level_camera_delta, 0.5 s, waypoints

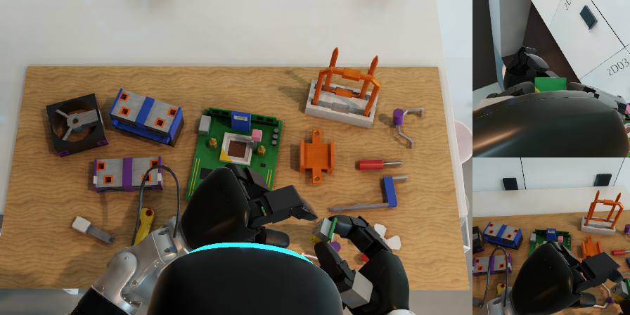R 102 698 189, -66 -50 56, 33 48 82, 35, tips -31 62 136, -30 104 127, -56 40 57. L 64 682 195, 87 50 2, 47 -83 30, 49, tips 6 55 133, 7 112 136, 43 42 57. Camera 859, -1 92 38, 100 1 0

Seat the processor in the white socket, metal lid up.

R500500500500500500465i500500500 L509500495499502498506t500501500i500500500
